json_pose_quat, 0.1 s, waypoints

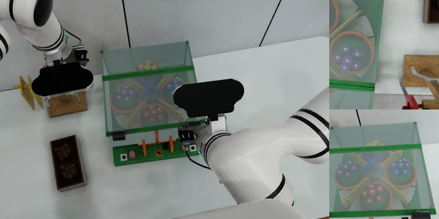R 329 -78 177, 53 -2 -85, -5 -100 -1, 43. L 536 166 165, 31 1 -95, -3 100 0, 21. Camera 103 35 782, 42 -8 -90, -19 -98 0
{"right": {"position": [0.329, -0.078, 0.177], "rotation": [0.004, 0.960, -0.022, 0.278], "gripper": 0.043}, "left": {"position": [0.536, 0.166, 0.165], "rotation": [0.157, -0.016, 0.988, 0.004], "gripper": 0.021}}

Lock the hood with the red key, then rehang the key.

{"right": {"position": [0.329, -0.077, 0.177], "rotation": [0.000, 0.961, -0.022, 0.274], "gripper": 0.044}, "left": {"position": [0.540, 0.166, 0.154], "rotation": [0.156, -0.019, 0.987, 0.000], "gripper": 0.020}}
